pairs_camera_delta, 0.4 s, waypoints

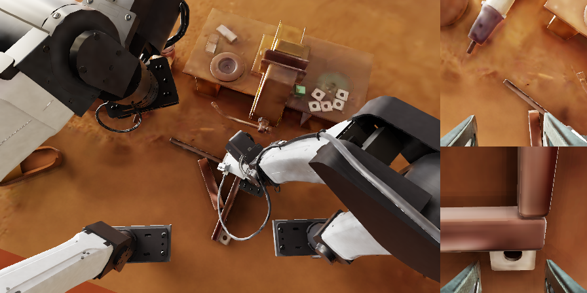R 98 100 639, 0 27 96, 39 -88 25, 49. L -128 -94 382, -13 -12 98, 96 -27 10, 50. Camera 650, 1 -27 -96

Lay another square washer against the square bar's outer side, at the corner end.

R: position x=-11 y=-42 z=-92 rotation rx=+8.4 ry=-13.0 rz=+4.8 grip=+1 | L: position x=+0 y=+0 z=+0 rotation rx=+0.0 ry=+0.0 rz=+0.1 grip=+1
